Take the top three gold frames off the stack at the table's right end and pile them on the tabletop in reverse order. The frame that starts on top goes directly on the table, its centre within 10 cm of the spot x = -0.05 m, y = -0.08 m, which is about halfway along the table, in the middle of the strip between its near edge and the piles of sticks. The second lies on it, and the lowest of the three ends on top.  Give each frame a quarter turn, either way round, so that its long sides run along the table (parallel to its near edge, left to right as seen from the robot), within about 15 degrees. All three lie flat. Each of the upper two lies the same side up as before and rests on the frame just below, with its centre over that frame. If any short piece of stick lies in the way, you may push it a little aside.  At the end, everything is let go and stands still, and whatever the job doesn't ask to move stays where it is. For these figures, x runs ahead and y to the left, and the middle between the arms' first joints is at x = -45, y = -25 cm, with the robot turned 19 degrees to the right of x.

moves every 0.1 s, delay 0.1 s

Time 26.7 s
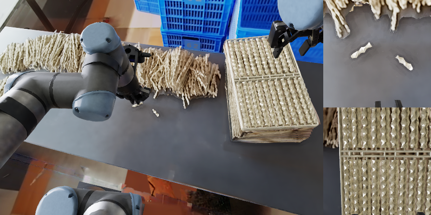C563 R572607336500600500600500502061 L466651330501600506598500480017

L518534493494500501500
L512522495496500501500
L507513497
L504507499
L502504499
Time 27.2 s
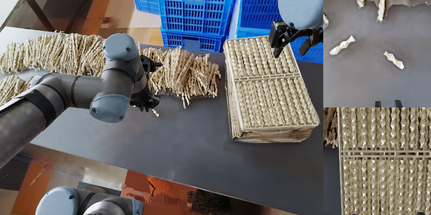C563 R573607336500600499600500502061 L471661329500600500598500480017

L501502500
hold
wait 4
L501504499
L502508498
L504518496500501500500
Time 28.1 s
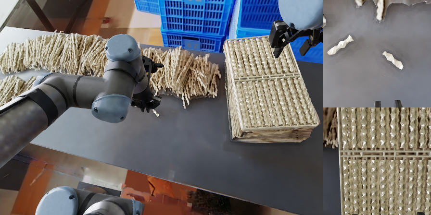C563 R573607336500600500600500502061 L471662328500600500598500480017

L506526494
L507535492
L508541491500502500500
L508543491
L507543492
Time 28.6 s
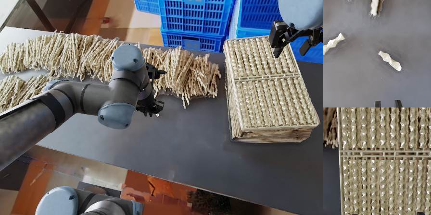C563 R573607336500600500600500502061 L473670327500600500598500479017

L505541494
L503538496
L501533498
L501528499
L501519504
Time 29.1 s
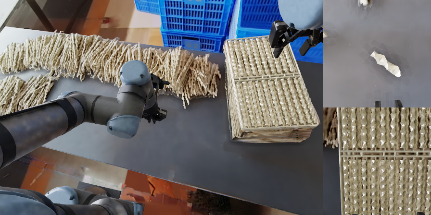C563 R573607336500600500600500502061 L474682325500600500597500478017

L502512509
L505507518
L507503527
L509501535
L510500539
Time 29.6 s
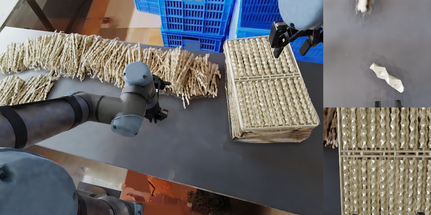C563 R573607336500600500600500502061 L475686329500600500597500478017

L509500535
L507500530
L504495519
L502490510
L500480501
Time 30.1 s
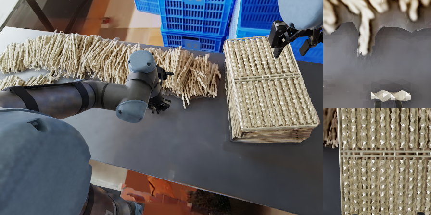C563 R573607336500600500600500502061 L477685338500600500597500478017

L499472495
L505457492
L511446489
L517441489
L520441489
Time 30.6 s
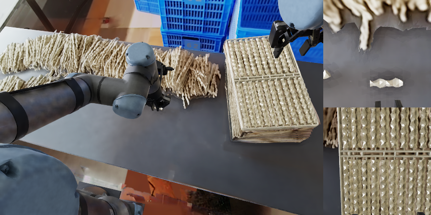C563 R573607336500600500600500502061 L478676337500600499597500478017

L516455492
L511469494
L507482497
L504490498
L502495500
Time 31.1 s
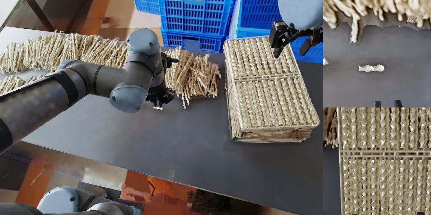C563 R573607336500600500600500502061 L483664335500600499597500478017

L501497500
hold
hold
hold
hold
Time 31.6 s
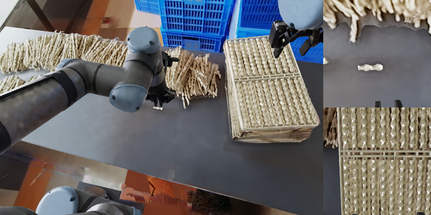C563 R573607336500600500600500502061 L483663334500600500597500478017

hold
R508506496500500500460 L502497500501502501519
R517512492500500500460 L505494499502505501519
R536526483500501500460 L511484498506512503519
R554539474 L517476497508518504519
R571553465501501500460 L524465495512525507512
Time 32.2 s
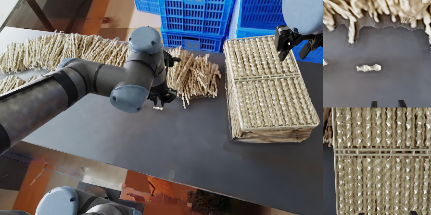C563 R576610334500600500600500502041 L484661334499600502596501474030

R584564459501501500466 L530456494515531508500
R588571457501501500479 L537448492518538510500
R589574456500501499479 L541443490520542511500
R575571461500501499490 L545439489522546512500
R562566467 L548437487523549513500
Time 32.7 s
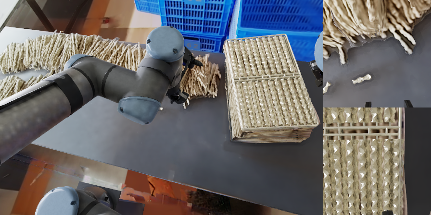C563 R600628324500600500600500501001 L493649332493598518582516445036

R542558477 L549437486524550514500
R525552485 L550438485525551514500
R512543491 L549444483525549513500
R504536494 L547449482525547512500
R494526494 L543459481525543510500
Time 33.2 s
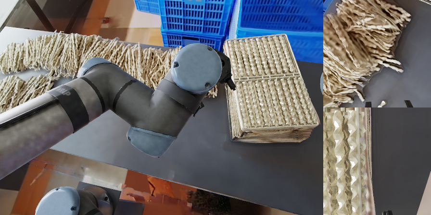C563 R612644318500600500600500501000 L506632329496591542546539420036

R487517494 L539469480524539509500
R474511491 L534483477525534506500
R464506489 L530495474525531503500
R454504486 L527510468525528499500
R447503484 L524522463525526497500
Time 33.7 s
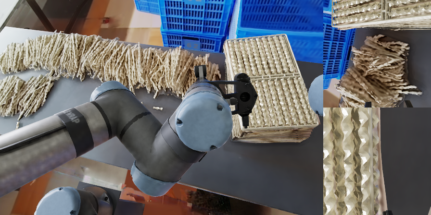C563 R607650315500600500600500501000 L520622323513575565505565424036

R445502484 L522533459526525494500
R446502484 L521540457526523493500
R454501486 L519545458525521492500
R463501488 L517547460525518492500
R477495492 L515545468523514493500
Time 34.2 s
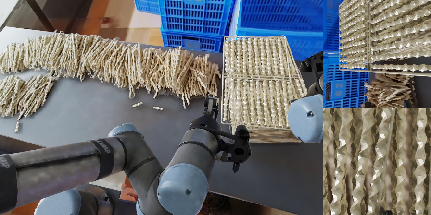C563 R592651311500600500600500501000 L528631312534555576492583444036

R489489495 L513542475521510494500
R498478498 L512539484520507495500
R503468500 L512537491519504495500
R499454510 L512535497517502496500
R494443518 L513533500516501496500
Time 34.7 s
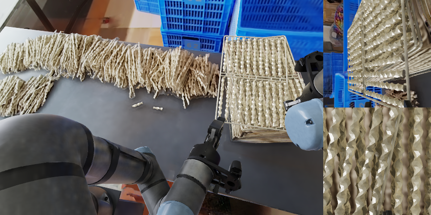C563 R588647310500600500600500501000 L533643305546534582493593465036

R482429535 L511528501513500497500
R472419549500499500500 L509524502511500498500
R464414561 L506517501507500499500
R459412568 L503511501504500500500
R462424561 L501507500
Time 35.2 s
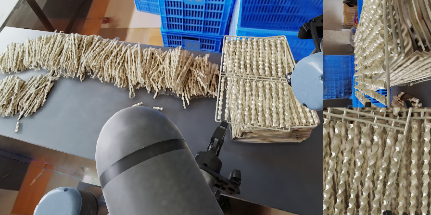C563 R583628319500600500600500501000 L536651306547522585496597477036

R467437553 L500504500
R477457536 L500502500
R486474523
R492486512
R496493506
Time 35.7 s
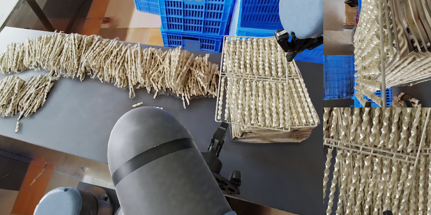C563 R574609334500600500600500502000 L537652306547521586496598479036

R498497503
hold
hold
hold
hold
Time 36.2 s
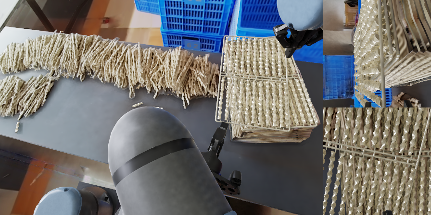C563 R573607336500600500600500501000 L537652306547521586495598479036

hold
L503500505
L506500511
L511500520
L515500529
L515500531501501500500
L515500530
L511500522501501500463
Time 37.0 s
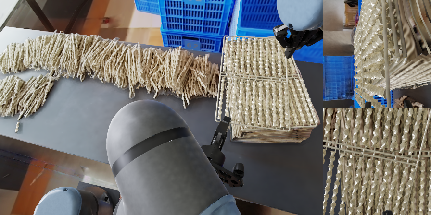C563 R573607336500600500600500501000 L540652312547521586495598479036

L507500515500500500463
L504500508500500500463
L502499505
L501489503500500500471
L500478502500500499485
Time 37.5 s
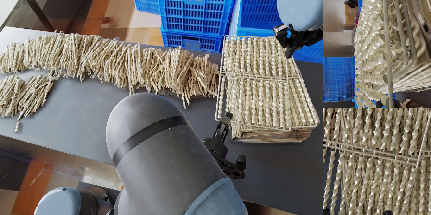C563 R573607336500600500600500501000 L542652316548521586495598479013

L500457501500499500488
L499439500499498500488
L499428500499497500488
L499422499498496500490
L493426496497493500490
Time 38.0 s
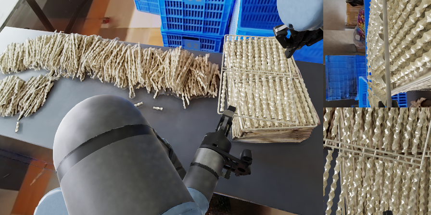C563 R573607336500600500600500501000 L542639317546521586495598479009

L488430494495490500491
L476436489493483500492
L465441485490477500492
L455451480490472500492
L447459477490468500492
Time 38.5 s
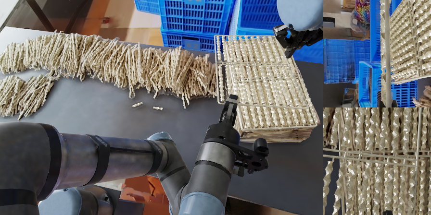C563 R573607336500600500600500501000 L538620315535527590498596472008

L441471473492466499492
L436480471493465499492
L434487469495465498492
L445491474497472499492
L446494474498473499492
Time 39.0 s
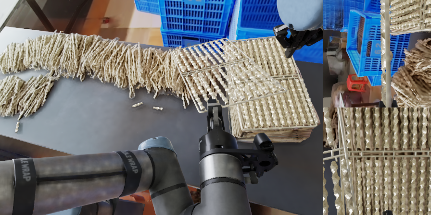C563 R573607336500600500600500501000 L523613308506536593509593463008

L454495478500478499492
L451497479500477499492
L459497483500481499492
L453498481500477499492
L462497485500482499492
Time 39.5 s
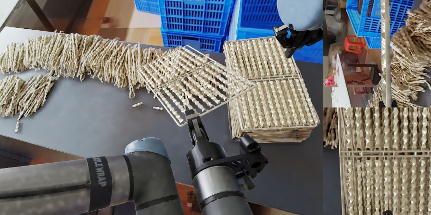C563 R573607336500600500600500501000 L508612301482539591519592465008

L453504484502476501492
L445511483503471502492
L437526482505466504492
L431538482506463506492
L435549483507463508492
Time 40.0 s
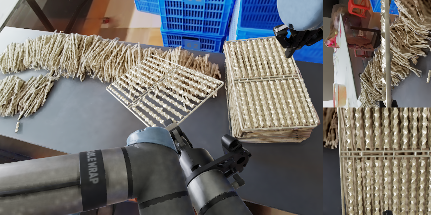C563 R573607336500600500600500501000 L492615295457537582527592472008

L441556485507465509492
L453565487507470509492
L464572489506474508492
L472581491505478507492
L478587492503481507492
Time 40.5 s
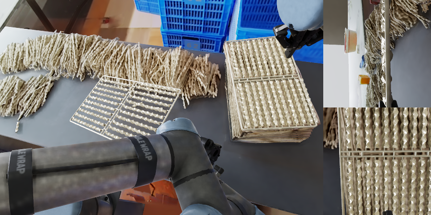C563 R573607336500600500600500501000 L477633291429528564526596487008

L484579493502485506492
L488570495502488505492
L492549496501492503492
L494531498501496502492
L496517499
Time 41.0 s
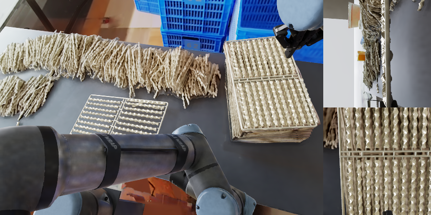C563 R573607336500600500600500501000 L472653289419522554522597493008

L498509499
L499504499
L499502500
hold
hold
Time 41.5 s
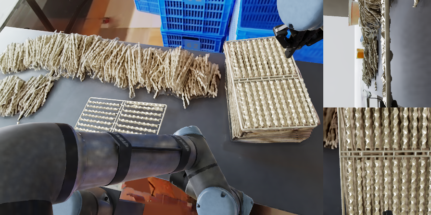C563 R573607336500600500600500501000 L471658289418521553521597494008

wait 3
R508506496 L501507499500499501492
R517513492 L502515498500498502492
R537528482 L503527497501497503492
R554541474 L504535496501497503492
R571556465 L503536497500497499514
R584567459 L502534497499498495509
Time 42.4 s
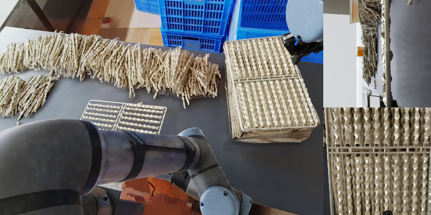C563 R580613333500600500600500501000 L472663288416519551519598495008

R588574457 L502530498497499489520
R588578456 L500527499496500485520
R575574462 L500524499495500480526
R562570468 L500522500494500476516
R541561477 L501521500493500473514
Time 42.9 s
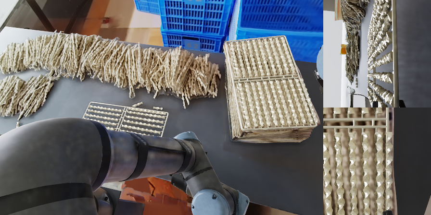C563 R603632323500600500600500501000 L472671288418528550528596493022

R524554485 L501520500493500472508
R511543491 L501517500493500474505
R503535494 L501514500494500478500
R493525495 L511509497496500484500
R486516494 L521505495498500490500
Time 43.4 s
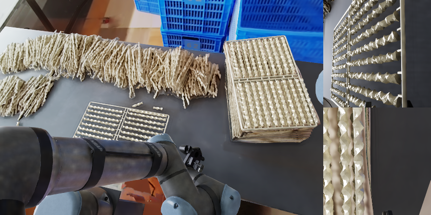C563 R613649317500600500600500501000 L472678288429552547553584487036

R474510492 L533502491499500494500
R464506489 L544500489
R454503487 L543491488500502499500
R447502485 L540482489500504501500
R445502484 L533465490500508502500
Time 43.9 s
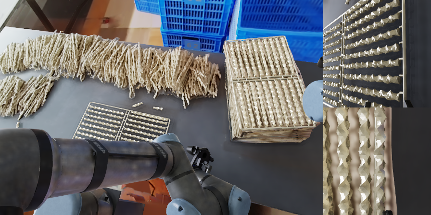C563 R606653315500600500600500501000 L480678286433559546560579486036

R445501484 L528450491501511503500
R454501486 L526441493501515504500
R462501488 L526435495501519504500
R476494492 L528437500502523504500
R488488495 L531441504502528504500
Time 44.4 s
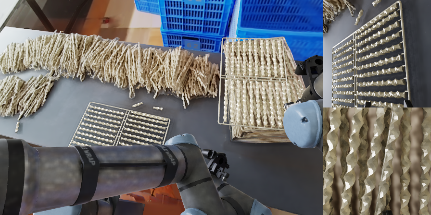C563 R590653310500600500600500501000 L490664284438556555555581479036

R497477498 L536446509502534503500
R502467501 L540449514503539503500
R498453510 L543458518503542503500
R493442518 L545465520504545504500
R482426535 L549476525505545504500
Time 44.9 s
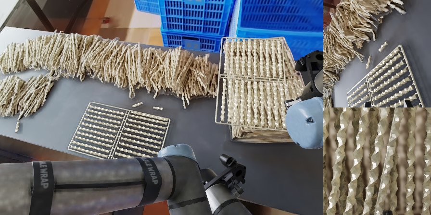C563 R588646310501600500600499501000 L501649287459553574542583463036

R471414550 L549485527506542504500
R474430543 L539490523506534503500
R469428550 L539495526507532503500
R477449536 L532497523507526503500
R473443544 L536500527507528503500
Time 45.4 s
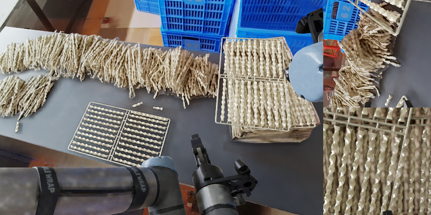C563 R581624322500600500600500501000 L514645294490549587523586454036

R479457533 L529500523506523502500
R479459533 L533502523508525502500
R480462531 L536504524510528502500
R485472523 L537509520513529502500
R490481516 L537513516515530501500
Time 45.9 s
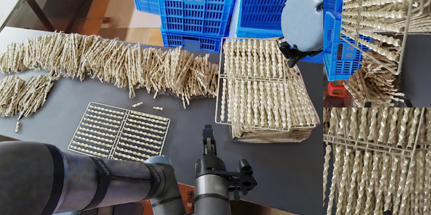C563 R575611333500600500600500501000 L524646302513542590509590456036

R494489509 L533518511518529500500
R497494504 L530522507519528500500
R498497502 L524522504518524499500
L519520503516520499500
L512514501511513499500
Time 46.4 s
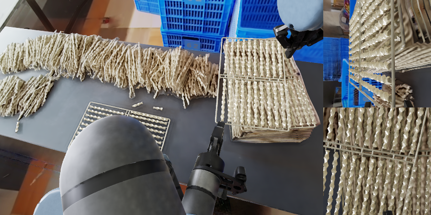C563 R573607336500600500600500501000 L534651306539528588497596471036

L507509501507508499500
L504505500504504500500
L503502500
L502501500
hold
